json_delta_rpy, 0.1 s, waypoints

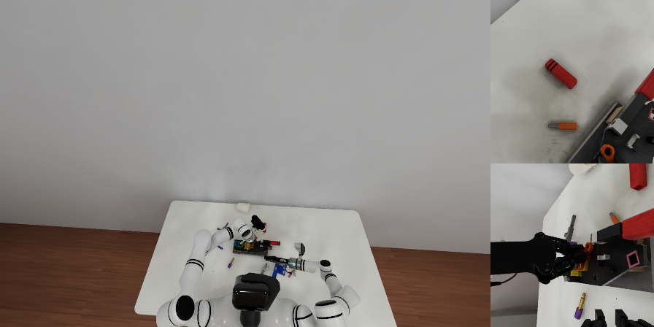R 302 -90 81, 23 88 -41, 1 -42 -91, 16. L 389 -16 84, 11 -14 -98, -79 -61 0, 11. Camera -51 22 1338, 66 3 -75, 4 -100 0

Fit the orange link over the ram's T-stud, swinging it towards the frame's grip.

{"right": {"position": {"x": 0.1, "y": -0.7, "z": -0.3}, "rotation": {"roll": -0.1, "pitch": 0.0, "yaw": 0.1}, "grip": 0.27}, "left": {"position": {"x": -3.0, "y": -2.4, "z": -0.6}, "rotation": {"roll": 0.1, "pitch": 0.0, "yaw": -8.1}, "grip": 0.00}}
